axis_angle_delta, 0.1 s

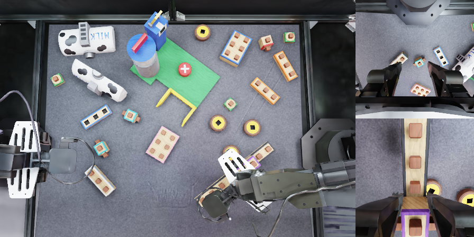R -58 -166 106, 1 0 -100, 79 61 1, 31. L -10 303 193, 0 -1 -100, 100 0 0, 53. Camera 2 -9 844, 12 0 -99, 0 -100 0

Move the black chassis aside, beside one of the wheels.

right position: 0.5 -5.0 -2.9; rotation: -0.01 -0.01 1.00 7.8; gripper: 0.0
left position: 0.0 0.0 0.0; rotation: 0.55 0.53 -0.64 0.1; gripper: 5.4
